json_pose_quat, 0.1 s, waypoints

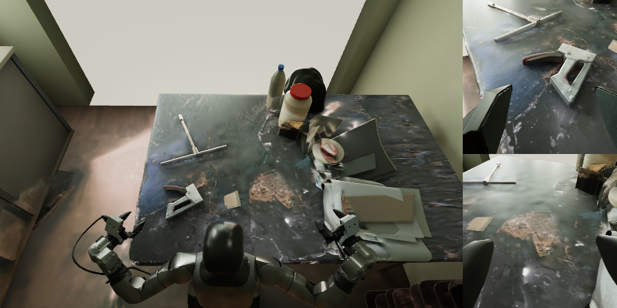R 163 -346 231, 85 46 -26, 47 -88 -3, 82. L 170 346 144, 84 -47 -28, -47 -88 6, 67. Camera -165 3 1080, 57 -1 -82, 2 -100 3
{"right": {"position": [0.163, -0.346, 0.231], "rotation": [0.159, -0.772, -0.182, -0.588], "gripper": 0.082}, "left": {"position": [0.170, 0.346, 0.144], "rotation": [0.169, 0.780, -0.178, 0.575], "gripper": 0.067}}

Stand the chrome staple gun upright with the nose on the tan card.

{"left": {"position": [0.198, 0.330, 0.129], "rotation": [0.176, 0.781, -0.229, 0.554], "gripper": 0.027}}
